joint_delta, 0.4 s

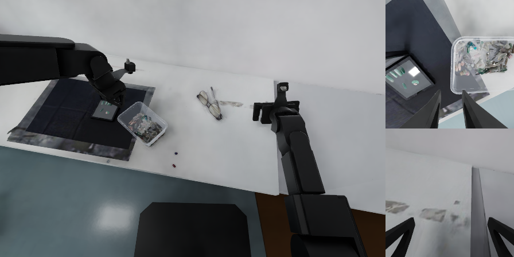R joints -5 8 0 -86 0 0 36, 601 -266 60, 82 -8 -56, -1 -99 14, 99. L joints 73 -44 -108 77 88 -6 -60, 563 275 102, -8 -8 -99, -63 -77 12, 29. Torso joints 40. Base. Camera 217 25 580, 47 -1 -88, 2 -100 2

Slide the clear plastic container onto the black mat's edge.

L532448502601505534474501 B500500501
